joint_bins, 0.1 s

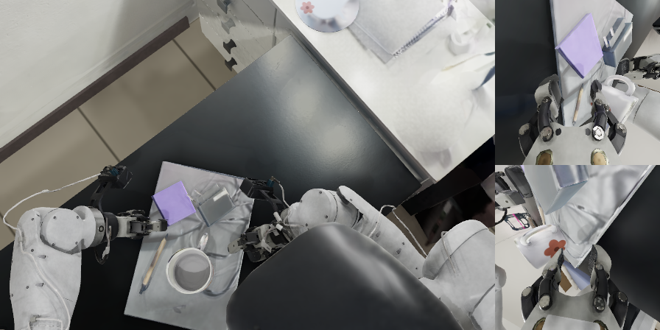R joints -105 -83 78 -123 -36 39 66, 265 -26 12, 27 67 -69, -40 -57 -72, 48. L joints 19 -64 -5 -55 -17 -27 -69, 424 89 13, -28 -57 -77, -59 -53 61, 55. Camera 174 28 1206, 18 -15 -97, -63 -78 0

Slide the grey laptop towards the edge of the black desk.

126 128 128 128 128 127 127 94 128 128 128 130 130 128 128 106
